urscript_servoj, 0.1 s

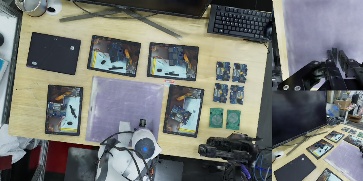R joints 19 5 -23 -166 19 170 65, 325 -53 23, -1 2 -100, 100 2 -1, 17. Camera 522 1 1103, -1 0 -100, 13 -99 0
servoj([0.3292, 0.0923, -0.4062, -2.9012, 0.3300, 2.9695, 1.1308])
rq_move(207)

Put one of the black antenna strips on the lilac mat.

servoj([0.3177, 0.1102, -0.4070, -2.8865, 0.3341, 2.9843, 1.1225])
rq_move(170)
